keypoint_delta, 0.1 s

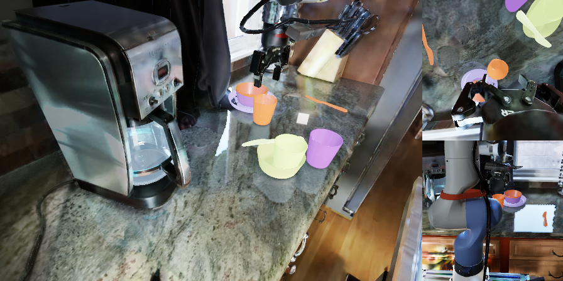R 173 281 671, -2 100 -2, -74 -3 -67, 88. Camera 422, 1 60 80, 100 -1 0

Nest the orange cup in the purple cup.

R502498503506498503503503507
